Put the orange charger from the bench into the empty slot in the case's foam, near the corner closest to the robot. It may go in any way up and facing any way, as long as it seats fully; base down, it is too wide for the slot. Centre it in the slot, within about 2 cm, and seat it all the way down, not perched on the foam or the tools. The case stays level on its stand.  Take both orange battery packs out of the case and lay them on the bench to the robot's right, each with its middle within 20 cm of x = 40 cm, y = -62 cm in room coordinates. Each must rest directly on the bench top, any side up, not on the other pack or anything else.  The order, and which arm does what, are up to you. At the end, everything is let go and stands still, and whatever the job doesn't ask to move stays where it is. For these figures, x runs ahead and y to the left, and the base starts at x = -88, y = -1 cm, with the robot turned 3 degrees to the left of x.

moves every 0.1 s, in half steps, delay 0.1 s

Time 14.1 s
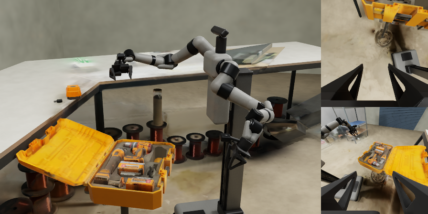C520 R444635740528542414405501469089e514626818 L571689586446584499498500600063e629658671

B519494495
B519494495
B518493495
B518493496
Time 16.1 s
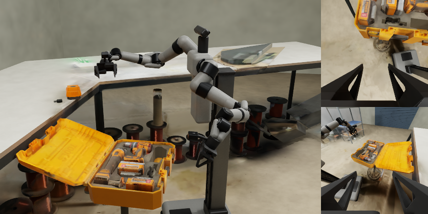C520 R419635751523542412403501475089e493626825 L538689591446584502503500600063e600658672

B519493495
B519493496
B519493496
B519494495
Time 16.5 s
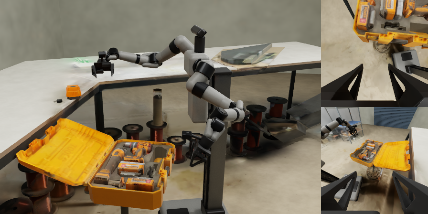C520 R415635753522542412403501476089e489626827 L531689592446584503504500600063e594658673

B519494495
B519494495
B519494495
B519493495
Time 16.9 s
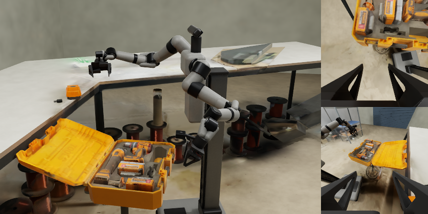C520 R410635756521542412403501477089e485626828 L525689593446584503505500600063e588658673

B519493495
B519493495
B519494496
B519494496
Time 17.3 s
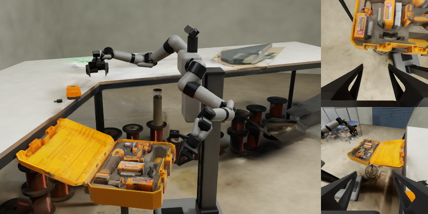C520 R405635758520542412403501478089e481626830 L518689595446584504507500600063e583658674

B518494495
B518493495
B518493495
B519493495
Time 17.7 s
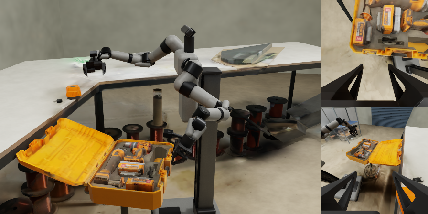C520 R400635761520542411402501479089e477626832 L511689596446584504508500600063e577658675

B519494495
B519494495
B519494495
B519494495
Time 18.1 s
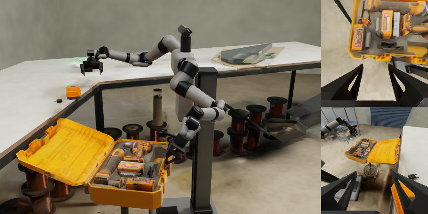C520 R395635763519542411402501480089e473626833 L505689597446584505509500600063e571658675

B519493496
B519493496
B519493495
B519494495
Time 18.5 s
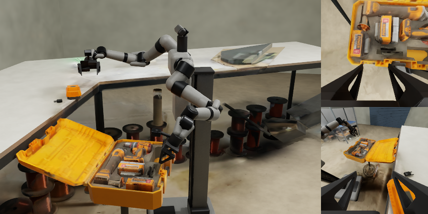C520 R390635766518542411402501481089e469626835 L498689599446584505510500600063e566658676

B519494495
B518494495
B518494495
B518494495
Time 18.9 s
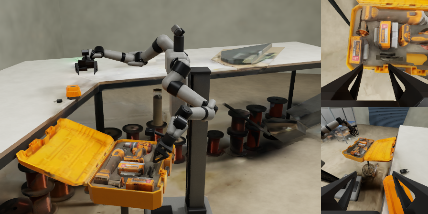C520 R386635768517542411402501482089e465626837 L492689600446584506511500599063e560658677

B519494495
B519493495
B519493496
B519493496
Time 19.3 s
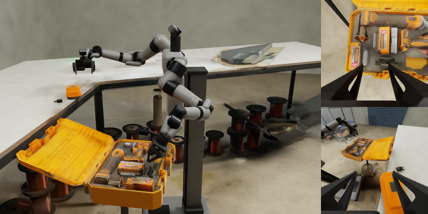C520 R381635771516542411401501483089e461626839 L485689602446584507512500599063e554658678

B519494495
B519494495
B519494495
B519494495
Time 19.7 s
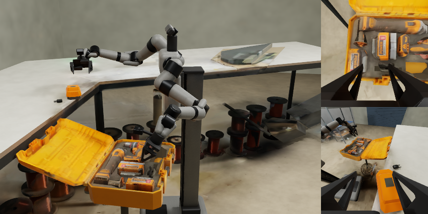C520 R376635774515542411401501484089e457626841 L479689604446584507513500599063e548658679

B519494495
B519494495
B519493495
B518493495
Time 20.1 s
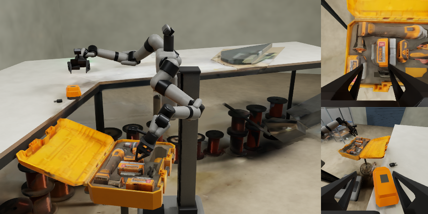C520 R371635777514542410401501485089e453626843 L472689605447584508514500599063e543658680

B518493496
B518494495
B519494495
B514496497
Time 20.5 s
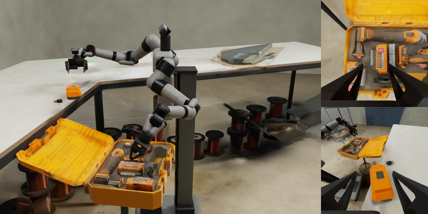C520 R367635780513542410401501486089e449626845 L466689607447584508515500599063e537658681

B510497498
B505498499
hold
hold
